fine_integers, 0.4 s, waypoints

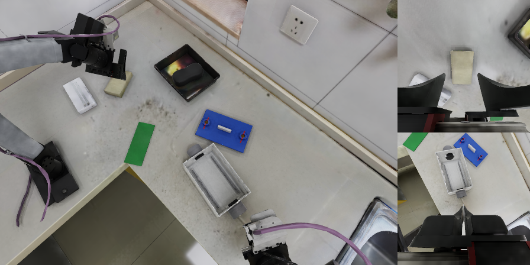R 371 -210 184, 33 70 -64, 94 -33 12, 2. L 345 490 67, 41 30 -86, 60 -80 1, 87. Camera 284 -114 725, 24 30 -92, 79 -61 0
37107,-21016,18352,-20246,-15165,-10548,179,34543,48969,6670,-27333,-9179,-7504,8691

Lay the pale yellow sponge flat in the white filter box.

37102,-21013,18346,-20239,-15151,-10531,0,34598,49029,3667,-27714,-8889,-6993,8700
